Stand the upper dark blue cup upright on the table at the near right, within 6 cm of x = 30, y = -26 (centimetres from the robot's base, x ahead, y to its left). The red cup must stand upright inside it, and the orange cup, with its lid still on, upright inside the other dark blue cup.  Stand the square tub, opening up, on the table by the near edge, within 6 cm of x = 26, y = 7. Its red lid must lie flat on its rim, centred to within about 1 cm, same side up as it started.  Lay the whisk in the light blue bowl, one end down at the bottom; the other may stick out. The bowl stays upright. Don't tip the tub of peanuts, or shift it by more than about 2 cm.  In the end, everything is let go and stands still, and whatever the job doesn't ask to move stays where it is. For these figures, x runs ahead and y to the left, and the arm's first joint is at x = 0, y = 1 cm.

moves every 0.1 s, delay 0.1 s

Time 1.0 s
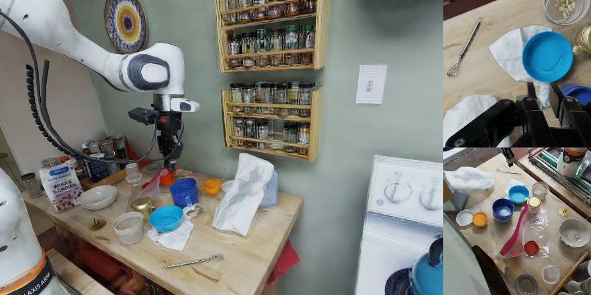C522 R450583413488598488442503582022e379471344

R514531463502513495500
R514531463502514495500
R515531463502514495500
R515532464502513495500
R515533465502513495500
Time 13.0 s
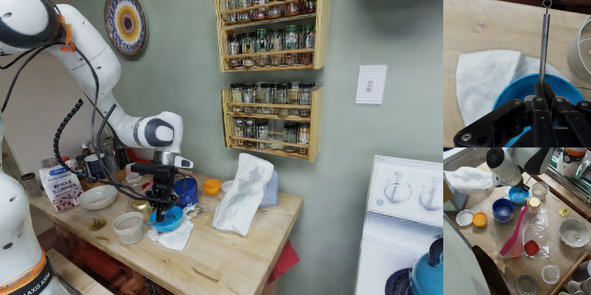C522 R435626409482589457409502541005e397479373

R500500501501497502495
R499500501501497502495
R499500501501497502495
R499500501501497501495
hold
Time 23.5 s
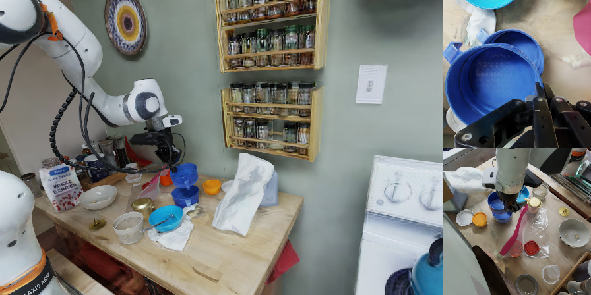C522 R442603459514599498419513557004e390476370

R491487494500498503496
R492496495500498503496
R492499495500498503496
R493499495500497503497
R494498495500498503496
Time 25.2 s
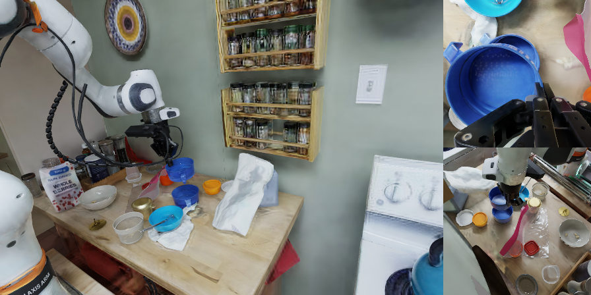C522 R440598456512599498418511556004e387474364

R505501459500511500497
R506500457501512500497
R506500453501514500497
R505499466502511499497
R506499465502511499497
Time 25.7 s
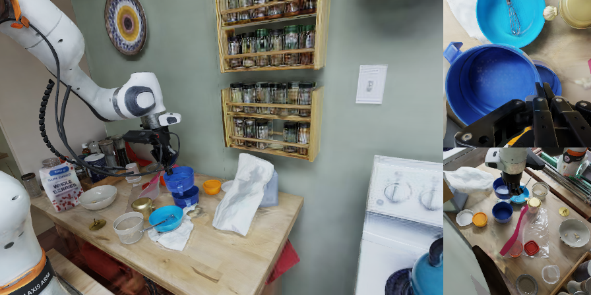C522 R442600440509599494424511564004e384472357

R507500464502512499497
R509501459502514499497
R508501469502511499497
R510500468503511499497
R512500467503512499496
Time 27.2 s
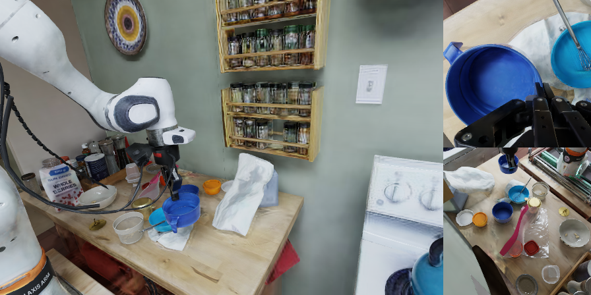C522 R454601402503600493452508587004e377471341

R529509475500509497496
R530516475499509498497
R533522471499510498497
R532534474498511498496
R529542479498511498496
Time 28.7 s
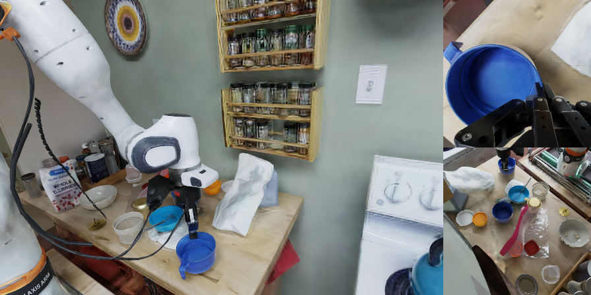C522 R466623385500600491477508597004e395473353

R511510503499503498496
R511510503499503498496
R511510503499503498496
R511511504500503498496
R510510504500503498496
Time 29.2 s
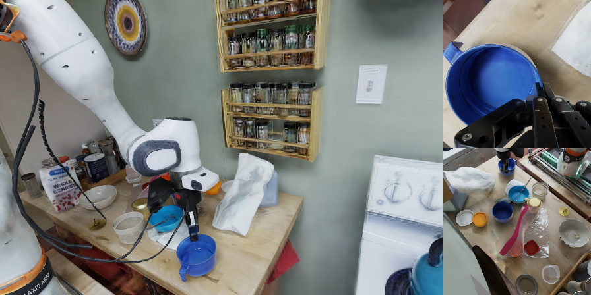C522 R466625385500600491477508597004e397474355

R510510504500503498496
R510508504
R510506504
R510505504
R510505504
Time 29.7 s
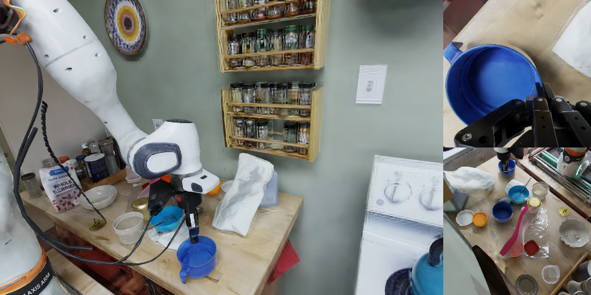C522 R466627385500600492478508597004e398474356

R508505503
R506504502
R503503501
hold
hold
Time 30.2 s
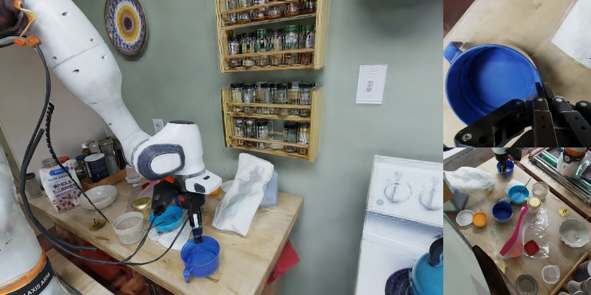C522 R469628386501600491480509598004e400475358

hold
hold
R499500499500499500520
R499500499500499500520
R499500499500499500519
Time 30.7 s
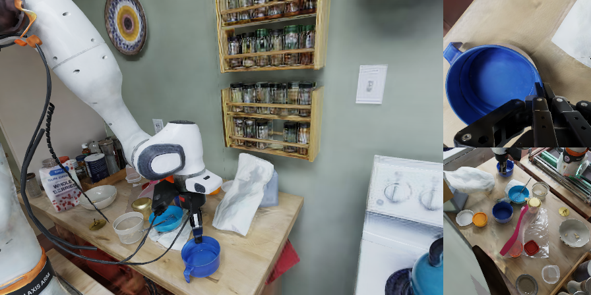C522 R469628386501600491480509598009e400475358

R499499499500499500510
hold
hold
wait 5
R499480500
R499461501500501500500
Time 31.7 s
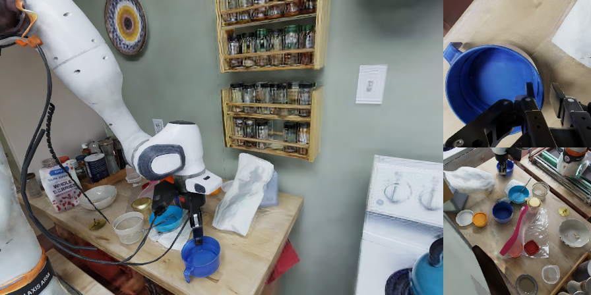C522 R469628386501600491480509598024e399475357

R496442510501503499500
R493428519502505498500
R490437531502506497540
R486452539502507497540
R483469543501507498540
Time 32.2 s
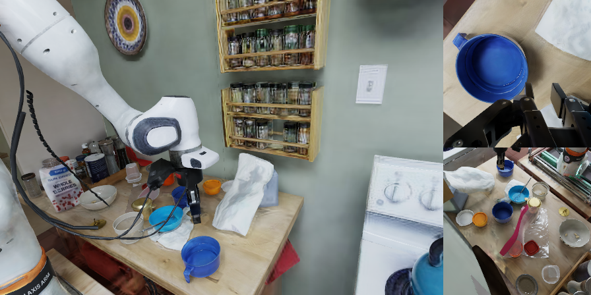C522 R469610392504600494482507598030e389472349

R487484531499506499540
R489495533499506500540
R491501536499506500534
R491505544499506500526
R493506537499506500517
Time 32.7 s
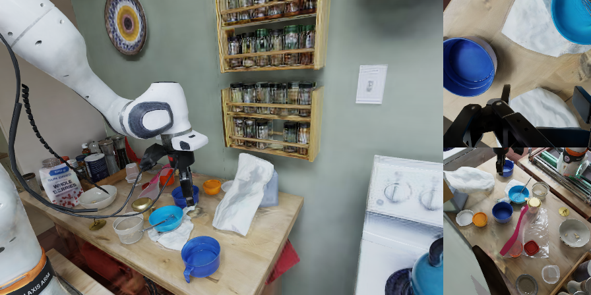C522 R464604405507600496486505599075e385471347

R497509541500506500507
R500511544500507500500
R502513551501507499500
R502512543501506500500
R503513545501506500500
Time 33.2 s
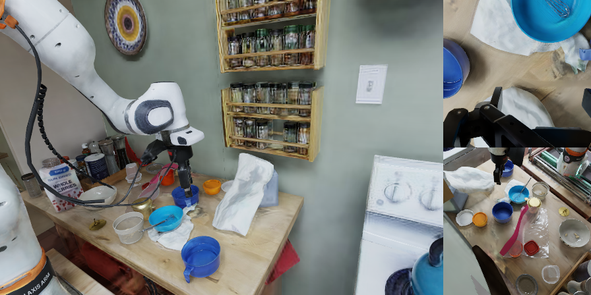C522 R462606420510599496490505599088e388472355

R506513547501506500500
R507514553501507499500
R506512544501506500500
R507514545501506500500
R510514547501506500500
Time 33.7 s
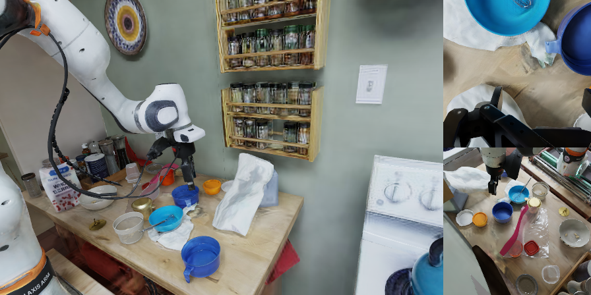C522 R464608432511599497493504600088e393475363

R512514552501507499500
R510513544501506499500
R510514545501506499500
R512515547500506499500
R514515549501506499500
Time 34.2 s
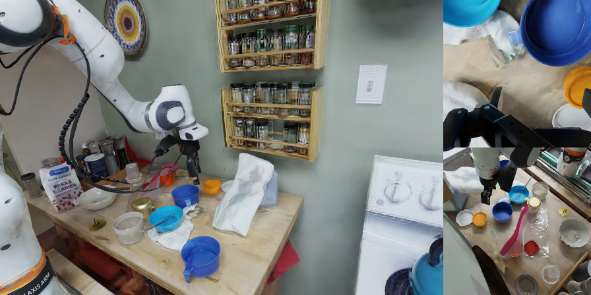C522 R467611446513599498498502600088e398479371

R512514543500505499500
R511514539500505500500
R510512534499505500500
R509511531499505500500
R507510527499504500500
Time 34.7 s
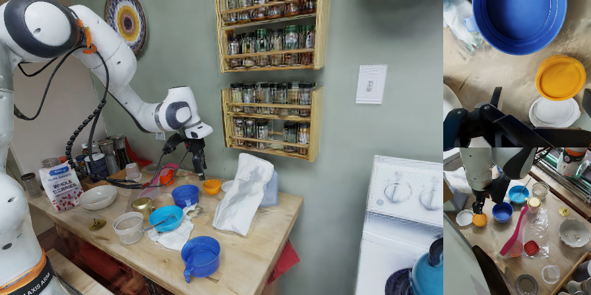C522 R472614459515599500501500600088e403484380

R505509523499504500500
R504508519499504501500
R503507517498504501500
R502507516498504501500
R502507516498504501500
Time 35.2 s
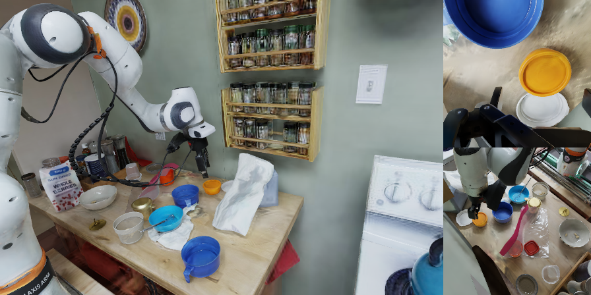C522 R474615464516599501502499600088e405487383

R501508515499504501500
R500507512499503501500
R500507509498503501500
R499506508498503501500
R498505507498503501500
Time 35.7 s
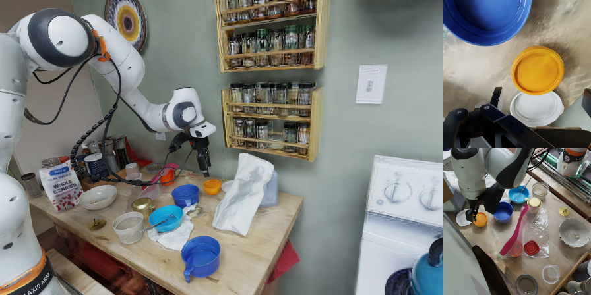C522 R475615467516599501503499600088e406488385

R498505506498503501500
R498505505498503501500
R498505505
R499504504
R499502502
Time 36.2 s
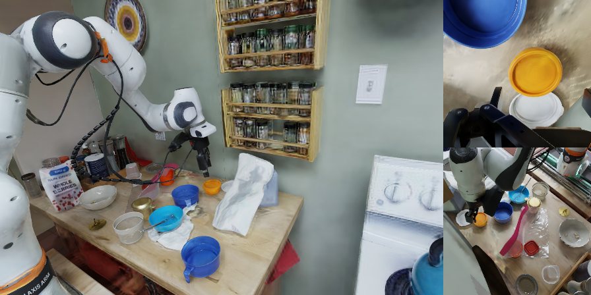C522 R475616468516599499505500600088e406489387

hold
hold
hold
hold
hold
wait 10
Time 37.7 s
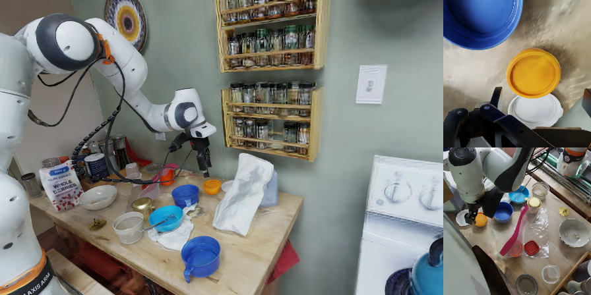C522 R475617469516599498506501600088e407490387

hold
hold
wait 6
R502515500
R504530499
R505536499
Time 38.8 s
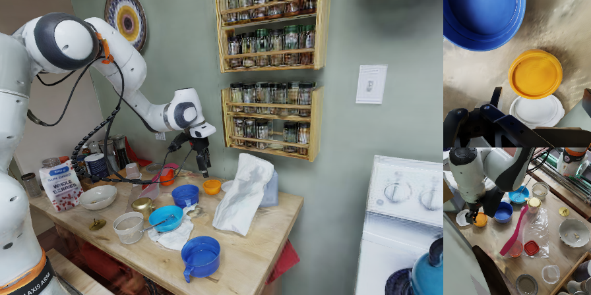C522 R474618467515599498506501600088e407491388

R507543501
R509545503
R509534505
R508523506
R508512507
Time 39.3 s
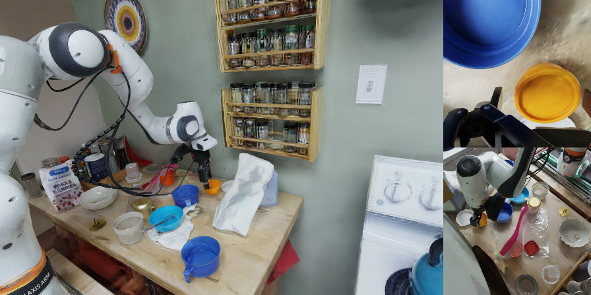C522 R474629466514599497506502600088e410494390

R509506508
R509504508
R509504507
R508505506
R506506504
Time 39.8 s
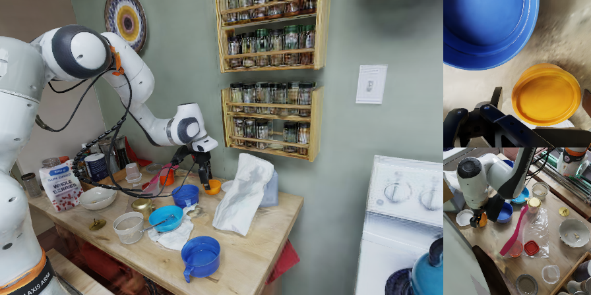C522 R475630466515599498505501600088e410495391

R504505503
R501503502
R500500502500500500460
R499499501500500500460
R498498500500500500460
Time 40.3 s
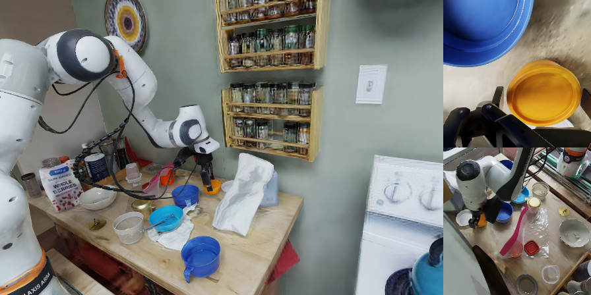C522 R476632468516599499505500600077e411497393

R498499499500500500460
R498499498500500500460
R499499498500500500460
R499499498
R499499498
R498499498
R498499498
R498486498
R498473498
R498456498
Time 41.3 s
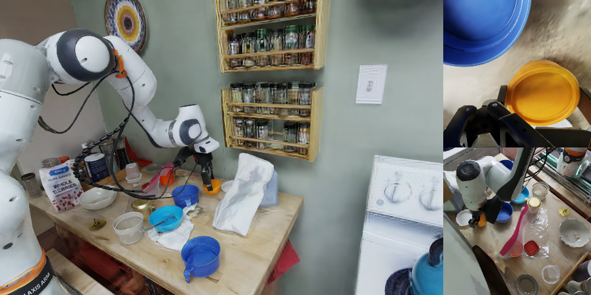C522 R477631468516599499505500600077e411496392

R497443496
R496436495
R494434494
R493453494
R492473495
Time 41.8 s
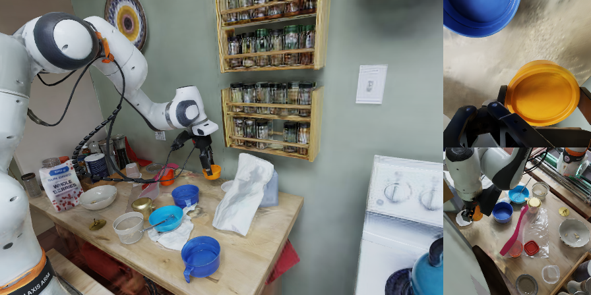C522 R478613469518598499507499600077e407489386

R492490496499498503490
R492500496499498503490
R494501497499498503490
R496499499
R498497501
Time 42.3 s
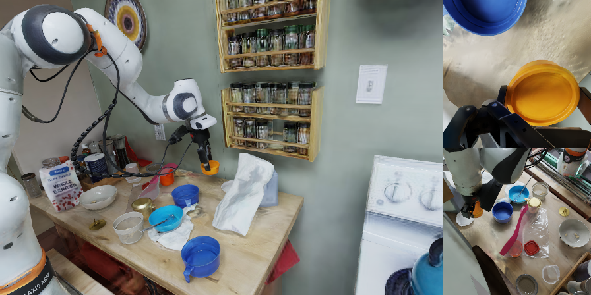C522 R476609467517599498506501600077e405487384

R499496502
R500496502
R501497501
R502499501
R502500501
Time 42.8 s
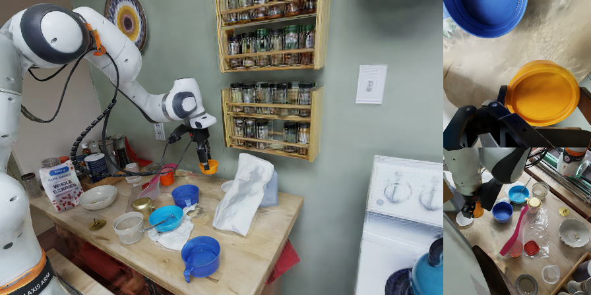C522 R476608467516599499505501600077e404487383

R502501501
hold
hold
hold
hold
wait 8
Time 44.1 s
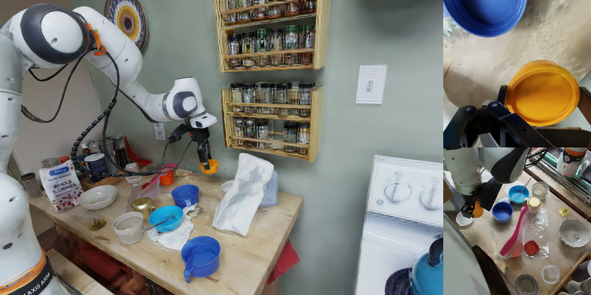C522 R476608467515599499505501600077e405487383

hold
hold
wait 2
R491491493500497500490
R481483487500494500490
R469485478500492500490
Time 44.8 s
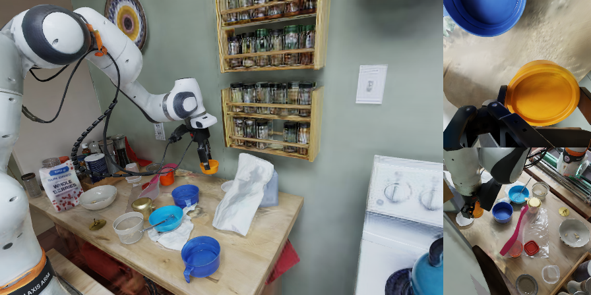C522 R476608468515599499504501600077e404486383

R459489469501491500490
R454495464501490500490
R453501462501490499490
R453506462501489498490
R455508463502489498490
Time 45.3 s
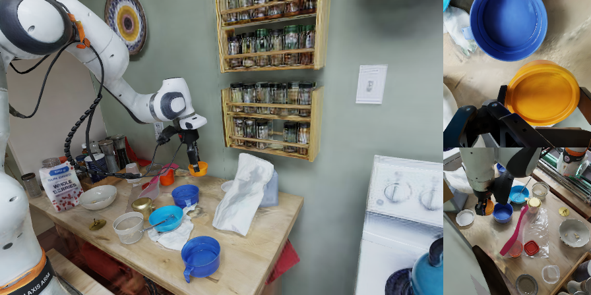C522 R462607460513599500493501600077e399481377

R464518469502490497490
R473523474502491497490
R481526480501492497490
R486525485501492498490
R491517490501494498490
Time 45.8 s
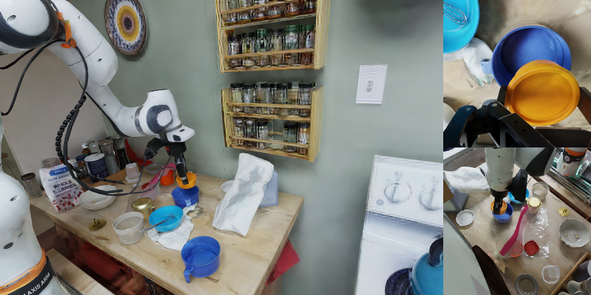C522 R453615453514599501484501599077e396479373

R494516494501496498490
R497514496502497498490
R498514497502498498490
R498514497501498498490
R499513497
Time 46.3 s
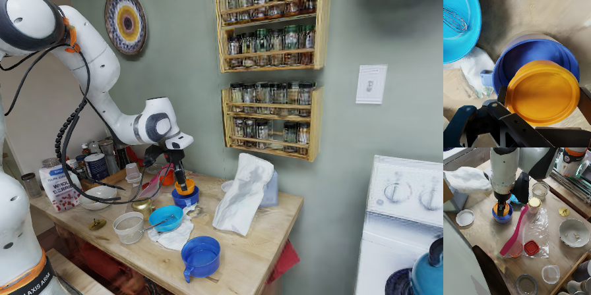C522 R451621452514599502480501598077e397480375

R499512497
R500511497
R500510497
R501507497
R501504497
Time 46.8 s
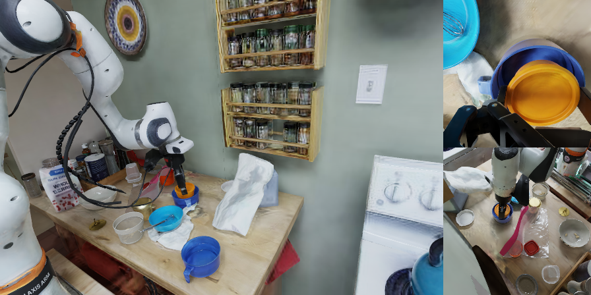C522 R451625452513599502479501598077e399481377

R501502497502500497490
R502501498502501497490
R501501497
R499501496
R497501497
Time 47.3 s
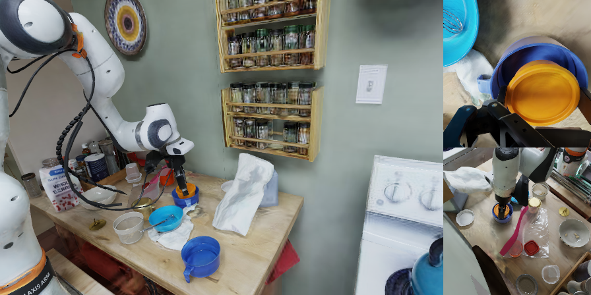C522 R452625452515599503479500598077e399482378

R497500498
R498498499
R500497500
R501497500
R501497499
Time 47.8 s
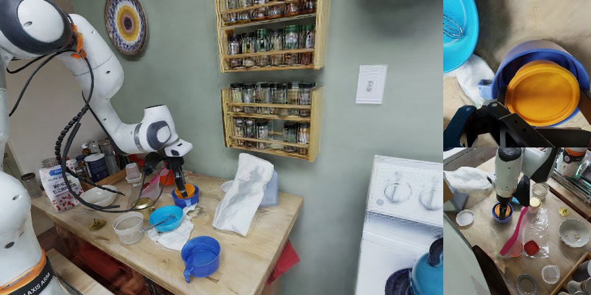C522 R451626451516599503480500598077e399481378

R501497500
R500497500
R500498499
hold
hold
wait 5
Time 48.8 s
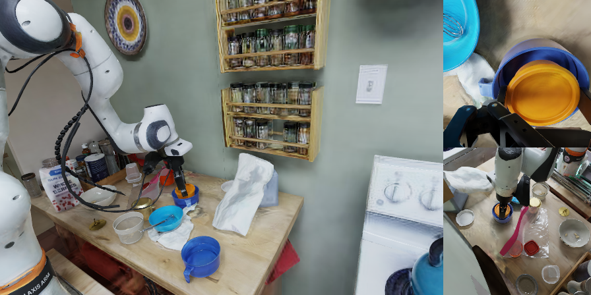C522 R451625451516599503480500598077e398481377

hold
R500500500499499501514
R500500500499499501510
R500500500500499501510
R500500501500499500506
hold
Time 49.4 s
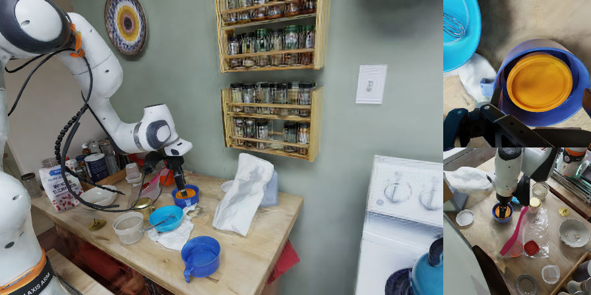C522 R451625451516599503480500598087e398481377

hold
hold
hold
hold
hold
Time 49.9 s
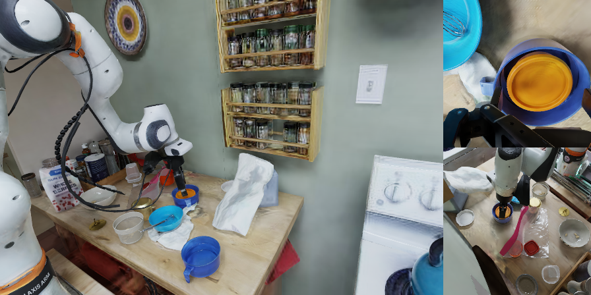C522 R451625451516599503479500598087e398481377

hold
R498485504500498502500
R496470506501496503500
R489464517501495505460
R482464527502494506460
R478472530502494506460
R475485534502493506460
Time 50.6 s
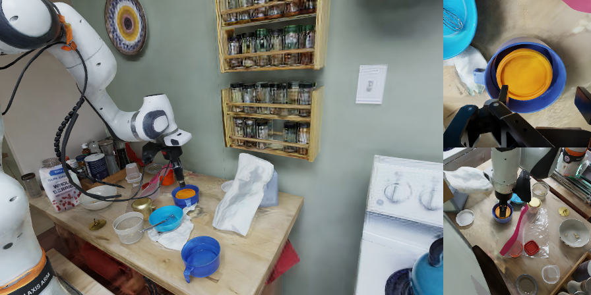C522 R448616456512599505473498596070e396479374

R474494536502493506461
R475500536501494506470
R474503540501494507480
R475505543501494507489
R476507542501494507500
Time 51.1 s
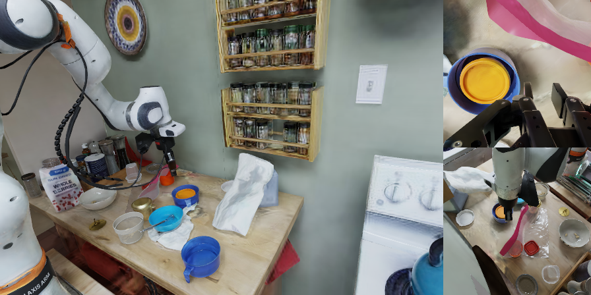C522 R438611467505600508464494593027e394479375

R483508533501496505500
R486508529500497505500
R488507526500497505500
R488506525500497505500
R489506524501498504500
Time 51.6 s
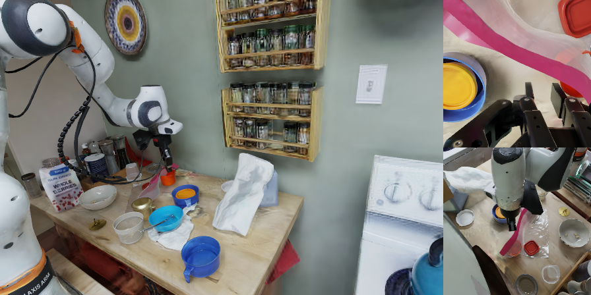C522 R432612477500600509458492590026e396481379

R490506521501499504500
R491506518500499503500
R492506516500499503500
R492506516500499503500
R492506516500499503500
